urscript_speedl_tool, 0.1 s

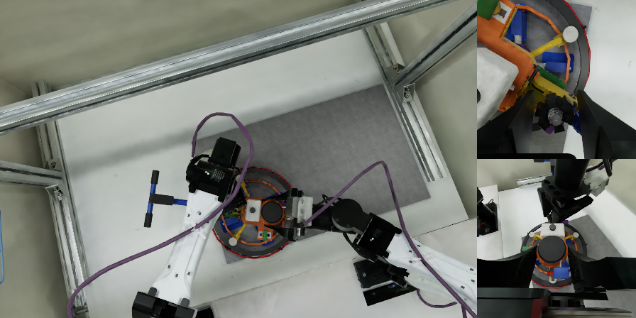R 79 801 22, -96 26 11, 11 -2 99, 62. L -31 836 28, 1 100 -7, -90 -2 -44, 51. Camera 956, 0 98 19, 100 0 0

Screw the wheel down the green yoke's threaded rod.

speedl(in_tool([0.000, 0.000, 0.000, 0.00, 0.00, 0.00]), a=5) # right
rq_move(192) # right
speedl(in_tool([0.000, 0.000, 0.000, -0.01, 0.02, -1.39]), a=5) # left
rq_move(108) # left
